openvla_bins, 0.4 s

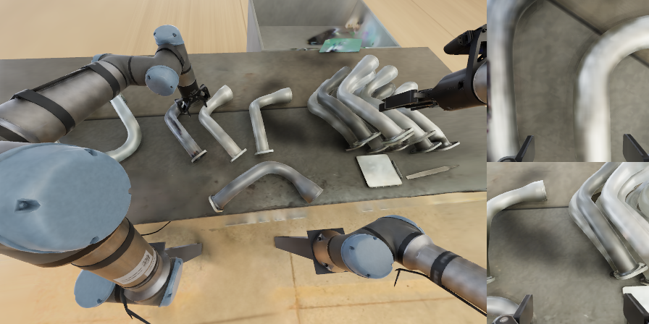R 421 -151 440, -4 -8 100, 100 -4 3, 88. L -212 -238 739, 1 40 92, 78 -58 24, 85. Camera 749, 3 -42 -91

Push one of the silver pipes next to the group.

128 128 128 128 128 128 255 130 143 161 127 128 128 254
